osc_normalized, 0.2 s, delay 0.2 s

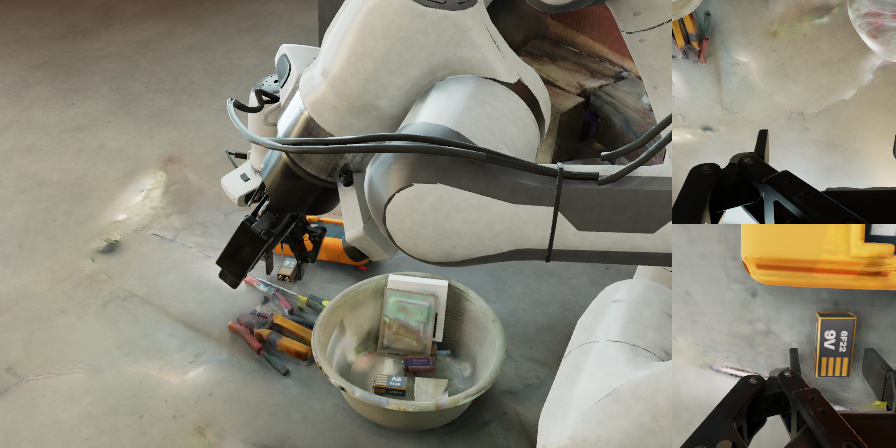R 576 -79 18, 0 -1 -100, -97 -23 0, 50. L 346 319 402, 49 -1 -87, -2 100 -3, 87. Camera -38 843 896, 40 -71 -58, -87 -49 0

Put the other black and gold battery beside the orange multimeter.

[-0.005, 0.000, 0.146, 0.008, 0.001, -0.054, -0.14, 0.000, 0.000, 0.000, 0.000, 0.000, 0.000, -1.00]
